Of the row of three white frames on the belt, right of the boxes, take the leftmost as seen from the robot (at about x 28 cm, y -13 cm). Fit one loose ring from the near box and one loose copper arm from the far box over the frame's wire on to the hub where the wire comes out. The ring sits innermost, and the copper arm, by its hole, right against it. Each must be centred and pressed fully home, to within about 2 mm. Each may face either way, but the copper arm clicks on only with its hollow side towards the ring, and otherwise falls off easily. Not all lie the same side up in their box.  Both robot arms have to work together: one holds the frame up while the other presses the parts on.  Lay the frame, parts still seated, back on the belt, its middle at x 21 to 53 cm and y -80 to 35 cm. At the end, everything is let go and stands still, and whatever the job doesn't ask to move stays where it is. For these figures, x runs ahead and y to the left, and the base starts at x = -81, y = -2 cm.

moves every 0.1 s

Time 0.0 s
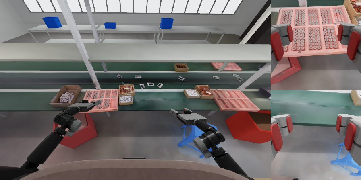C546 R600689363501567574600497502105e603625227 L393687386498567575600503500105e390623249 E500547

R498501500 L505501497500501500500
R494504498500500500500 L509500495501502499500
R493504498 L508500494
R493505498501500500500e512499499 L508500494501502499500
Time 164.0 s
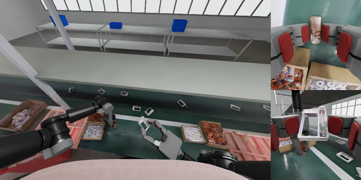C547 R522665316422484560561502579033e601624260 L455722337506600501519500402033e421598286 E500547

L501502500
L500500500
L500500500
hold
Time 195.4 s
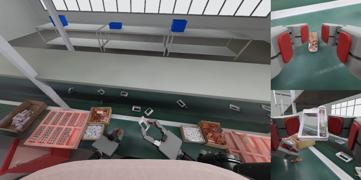C547 R521663318422483560561503579032e604621260 L471712322532561572591502458033e398624210 E500547

L499503497508501498500
L499502498511501497500
L499503497512502497500
L500502498507501498500
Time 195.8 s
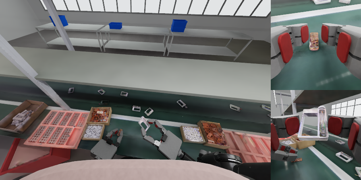C547 R521663318422483560561503579032e604621260 L470713321535548580591503458033e392625221 E500547

L502502498506501498500
L500501498510500496500
L501502498511501496500
L501502498511501496500
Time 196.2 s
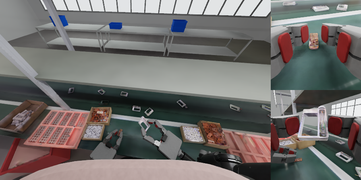C547 R521663318422483560561503579032e604621260 L469713320538535586591504459033e399627231 E500547

L501500500505501498500
L503499499e518498519
L502499501e508499508
L503500499
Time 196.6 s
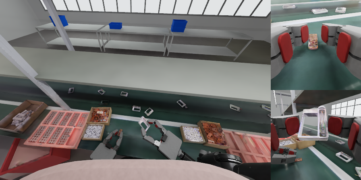C547 R521663318422483560561503579033e604621260 L470713320539531587591504458033e407627240 E500547

hold
hold
hold
hold
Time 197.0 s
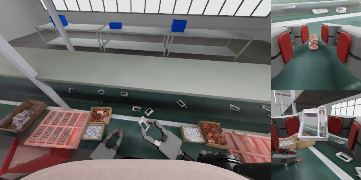C547 R521663318422483560561503579033e605621260 L470713320539531587591504458033e408627240 E500547

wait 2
R500500500e504500499
R500501500499500500500e510501497
R501501501e515501494
R502499501499501500500e521501492
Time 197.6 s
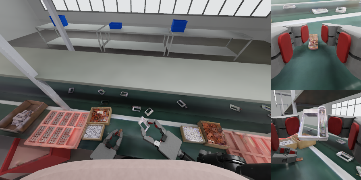C547 R521663318422484560561504580032e609621259 L470713320539531587591504458033e408627240 E500547

R502496501e527500490
R501493500e528498491
R501490499e523497494
R499488498501499500500e522497492
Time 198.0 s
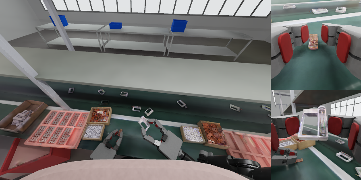C547 R521661318422484561561504579032e620621255 L470713320539531587591504458033e408627240 E500547

R500488499e517497493
R501491500502499499500e511497496
R500495500e506498498
R500497500
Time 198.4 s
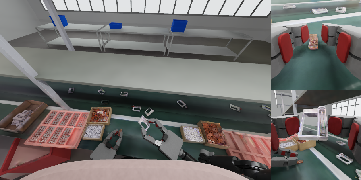C547 R521658317421484560560503580032e624620254 L470713320539531587591504458033e408627240 E500547

R499497500
R499497501
R500497501
R500498500
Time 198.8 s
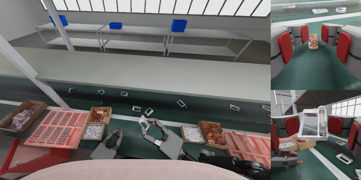C547 R521658318422484560560503580032e624620254 L470713320539531587591504458033e408627240 E500547

hold
hold
hold
hold
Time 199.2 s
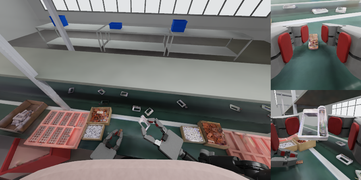C547 R521658318421484560560503580033e625621253 L470713320539531587591504458033e408627240 E500547

hold
L499500500502500499505
L498501500504500499505
R501502499 L498505499504500499500
L499503499504500498500
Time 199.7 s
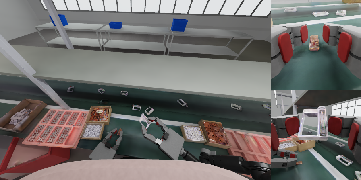C546 R521651318421483559560502580032e630617254 L469707321539526588591504459038e408625239 E500547

L499502500504499498500
R500498499 L498502500504499498500
R500496499 L499502500503500498500
R500494498 L499502500504500498500
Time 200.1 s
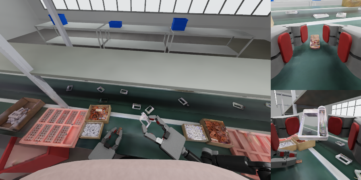C547 R522648322422483560561502579032e635616257 L469703326539521589591504459038e407627243 E500547

R500493499 L498501499505500498500
R500496499 L499503499503500499500
R499495499
R499493499
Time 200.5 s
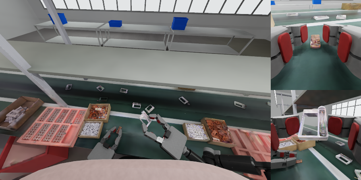C547 R518641321422483560560502580032e635612255 L466697324539518590591504460038e403625240 E500547

R500493500
R500495500
R500497500
hold
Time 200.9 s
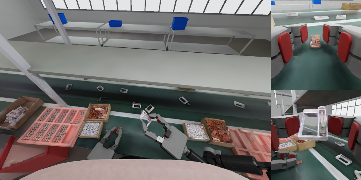C547 R519640321422483560560502580032e636611255 L466696324539518590591504460038e403625240 E500547

hold
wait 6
L500501500
L500503500
L500503500
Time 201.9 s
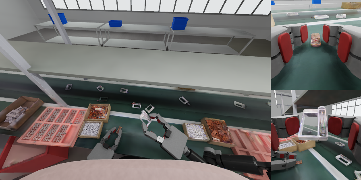C547 R519639321422484560560502580032e637611255 L465697323539518590591504459038e403625240 E500547

L500503500
L500502500
L500502500e498505499
L500503500e498505499
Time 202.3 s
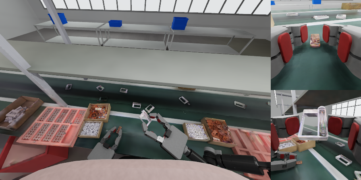C547 R518639321422483560560502580032e637610255 L466697323539518590591504459038e403625241 E500547

L500503499
L500501500
L500502500
L500502500
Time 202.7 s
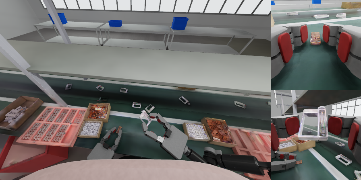C547 R519638321422483560560502580032e637610255 L465697323539518590591504459038e403625241 E500547

L500502500
L500503500
L500503500e498505498
L500504500
